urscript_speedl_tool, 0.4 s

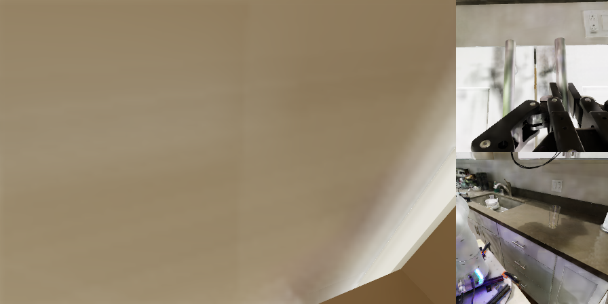R 190 484 979, 78 58 24, -30 0 95, 13. Camera 997, 0 58 82, 100 0 0

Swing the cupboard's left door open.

speedl(in_tool([0.069, 0.017, -0.099, 0.00, 0.00, 0.00]), a=5)
rq_move(255)
